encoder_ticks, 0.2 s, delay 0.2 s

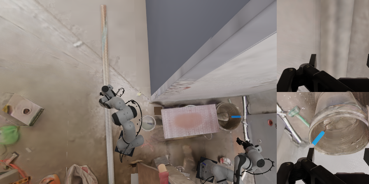R joints -4 -63 -6 -159 -3 127 -9, 351 -531 519, 51 -1 -86, -1 100 -2, 89. L joints 31 34 12 -123 -16 155 31, 398 863 78, -1 -1 -100, -39 92 0, 89. Camera 94 665 2283, 20 -6 -98, 31 -94 12
2001,1328,1977,233,2017,3489,1945,89,2397,2437,2186,652,1862,3811,2405,89

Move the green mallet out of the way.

1945,1429,2015,270,1955,3516,1927,89,2396,2433,2185,646,1862,3814,2404,89
